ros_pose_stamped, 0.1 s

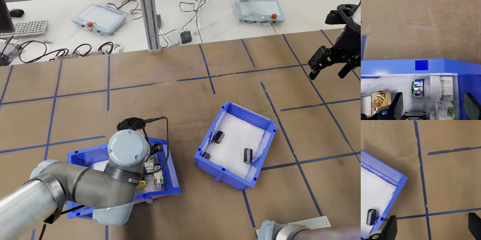R 486 -498 297, -10 2 -99, -10 -100 -1, 88. L 419 91 87, 31 3 -95, 8 -100 0, 78. Camera 152 2 772, 48 -8 -87, -17 -99 0
right_pose: {position: {x: 0.4858, y: -0.4979, z: 0.2971}, orientation: {x: -0.998, y: 0.048, z: 0.050, w: 0.006}}
right_gripper: {position: 0.0876}
left_pose: {position: {x: 0.4190, y: 0.0906, z: 0.0870}, orientation: {x: -0.987, y: -0.042, z: -0.158, w: 0.008}}
left_gripper: {position: 0.0777}

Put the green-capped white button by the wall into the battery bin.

right_pose: {position: {x: 0.4859, y: -0.4977, z: 0.2972}, orientation: {x: -0.998, y: 0.048, z: 0.050, w: 0.006}}
left_pose: {position: {x: 0.4293, y: 0.0926, z: 0.0477}, orientation: {x: -0.986, y: -0.051, z: -0.160, w: 0.009}}
left_gripper: {position: 0.0776}
